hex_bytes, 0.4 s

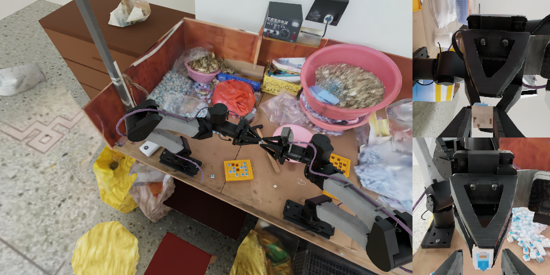R 226 684 418, -90 9 42, 43 1 90, 25. L 201 688 432, 91 2 -42, 3 -100 1, 13. Camera 928, 0 84 54, 100 0 0

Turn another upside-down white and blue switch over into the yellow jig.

7FA8017FE7FF7FF802B7F8017FA800800800800EE8
